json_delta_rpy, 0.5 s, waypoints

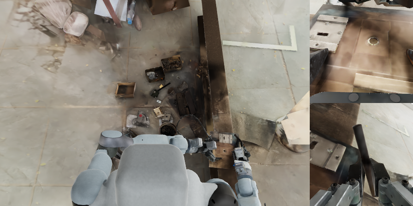R 341 -478 27, 92 -14 -38, 7 -87 49, 13. L 294 -376 5, 6 -87 -49, -100 -6 0, 101. Camera -41 -15 1315, 43 2 -90, 1 -100 -1

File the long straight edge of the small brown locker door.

{"right": {"position": {"x": 30.3, "y": 1.0, "z": -0.1}, "rotation": {"roll": 0.2, "pitch": -0.1, "yaw": 0.4}, "grip": 0.00}, "left": {"position": {"x": -0.9, "y": 14.9, "z": -25.5}, "rotation": {"roll": 3.1, "pitch": 0.5, "yaw": 0.0}}}
